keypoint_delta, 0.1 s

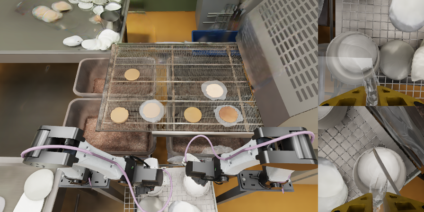R 148 914 197, -23 96 17, 60 0 80, 9. L -56 871 150, 29 96 3, 11 0 -99, 9. Camera 845, -2 85 52, 100 2 0

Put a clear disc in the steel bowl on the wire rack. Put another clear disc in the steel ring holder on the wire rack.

R503528499507502505499501494 L497529511499497482502502467
